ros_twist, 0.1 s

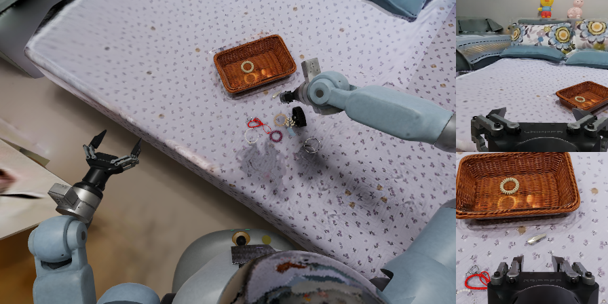R 611 -190 101, 47 11 -88, 24 -97 1, 46. L 419 318 264, 92 -29 -26, -29 -96 3, 104. Camera 123 46 926, 33 -2 -94, -5 -100 0

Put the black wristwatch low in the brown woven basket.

right_twist: {linear: {x: -0.115, y: -0.075, z: -0.021}, angular: {x: 0.01, y: 0.13, z: 0.05}}
right_gripper: {position: 0.046}
left_twist: {linear: {x: 0.000, y: 0.000, z: 0.000}, angular: {x: 0.00, y: 0.00, z: 0.00}}
left_gripper: {position: 0.104}
